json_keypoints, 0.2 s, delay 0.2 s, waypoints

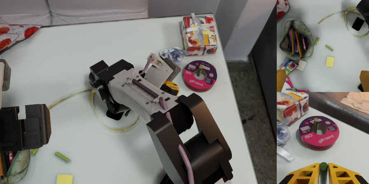R 443 -92 60, 36 -81 -46, -86 -48 16, 9. L 272 228 301, 44 0 -90, 0 -100 0, 94. Camera 60 32 786, 46 -4 -89, -9 -100 0
{"right": {"points": [399.9, 4.7, 115.5, 456.1, -85.4, 57.7, 430.8, -99.4, 62.4]}, "left": {"points": [219.3, 227.4, 408.5, 272.3, 170.7, 300.6, 271.8, 284.7, 300.8]}}

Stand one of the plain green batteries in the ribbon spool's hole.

{"right": {"points": [388.7, 1.9, 128.8, 456.6, -94.4, 103.2, 435.9, -106.2, 103.4]}, "left": {"points": [219.3, 227.4, 408.5, 272.3, 170.7, 300.7, 271.9, 284.7, 300.9]}}
